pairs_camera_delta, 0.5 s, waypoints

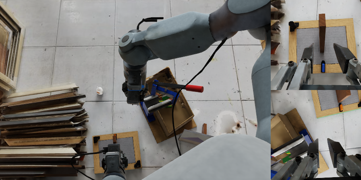R 0 52 1043, 0 59 81, -100 -4 2, 18. L -79 243 1059, -6 -18 98, 100 -6 5, 35. Camera 1190, 0 -37 -93

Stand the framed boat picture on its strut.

R: position x=+26 y=-35 z=-30 rotation rx=+2.5 ry=+0.7 rz=+2.3 | L: position x=-2 y=-17 z=+8 rotation rx=+4.8 ry=-0.1 rz=-2.1 grip=+1
